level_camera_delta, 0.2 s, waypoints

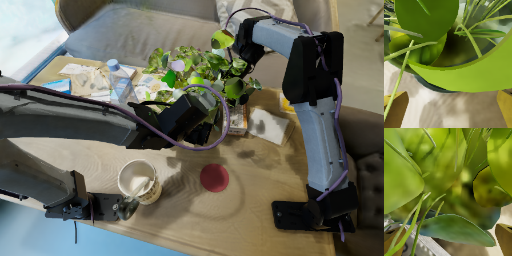R 89 475 450, -62 68 -39, -53 1 85, 94. L -10 474 327, 28 69 67, 92 1 -39, 93. Camera 555, -1 84 54, 100 1 0

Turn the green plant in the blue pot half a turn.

R500500500500500500500 L500500500500500500501
